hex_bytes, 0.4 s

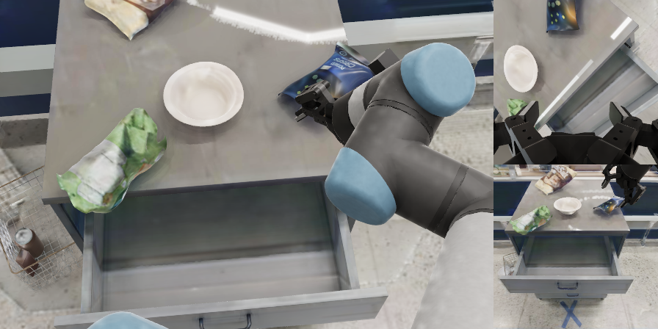R 112 728 472, -30 90 32, 66 44 -60, 85. Camera 929, 0 86 51, 100 0 0

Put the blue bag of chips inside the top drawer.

C5A7B2A939DA82987A002
